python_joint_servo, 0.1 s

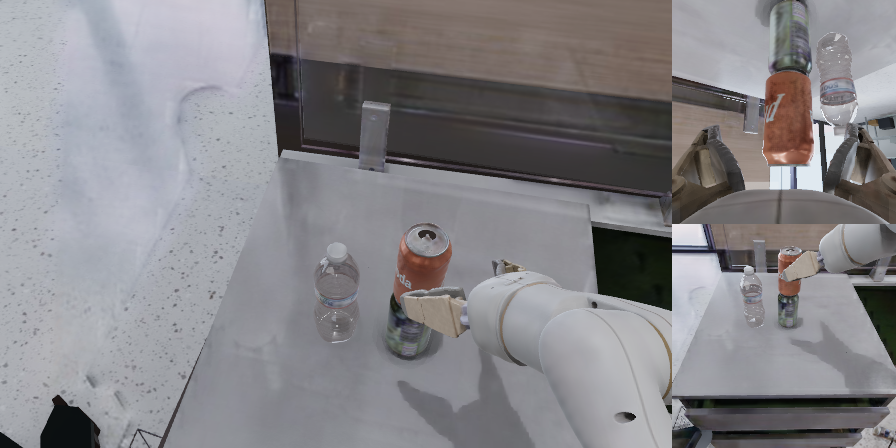R joints 8 0 14 81 14 50 -197, 588 -58 215, 62 44 -65, -58 81 0, 105. Camera 162 5 803, 64 12 -76, 20 -98 1
arm.servo_j([0.143, 0.000, 0.246, 1.411, 0.238, 0.866, -3.443])
arm.gripper.move(0.105)

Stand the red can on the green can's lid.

arm.servo_j([0.082, -0.028, 0.193, 1.375, 0.326, 0.940, -3.538])
arm.gripper.move(0.116)
